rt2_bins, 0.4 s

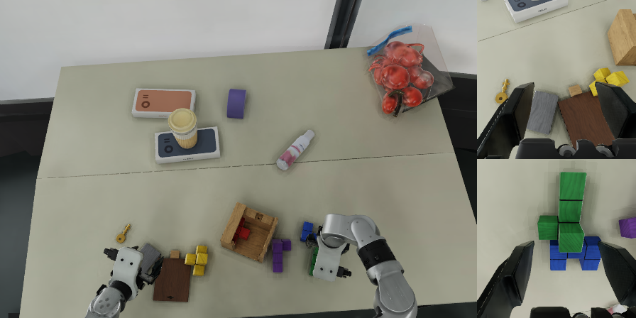R 287 -191 57, -1 0 -100, 21 98 0, 61. L 249 217 127, 78 -29 -56, -35 -94 -1, 60. Camera 48 -8 1058, 43 3 -90, 3 -100 -2

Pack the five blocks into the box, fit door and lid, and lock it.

0 128 128 128 128 128 128 61 128 128 128 128 128 128 68
